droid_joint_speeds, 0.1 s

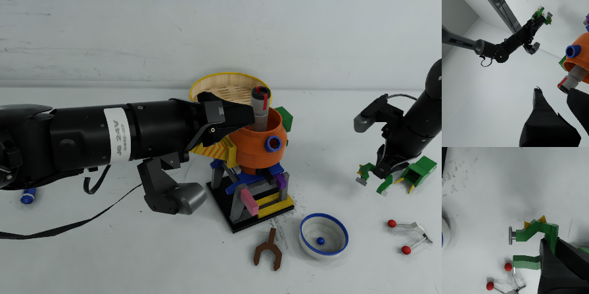R joints -6 120 -94 7 61 -51, 447 -307 66, 13 9 -99, 70 -71 2, 14. L joints -27 82 -54 78 -33 69, 318 -1 283, 48 -84 -23, 55 50 -67, 36. Camera 14 19 515, 74 -1 -67, 0 -100 1

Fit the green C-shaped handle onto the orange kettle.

[0.06, -0.33, 0.26, 0.37, -0.16, -0.11, 1.00, -0.23, 0.33, -0.27, -0.28, 0.19, 0.21, 0.72]
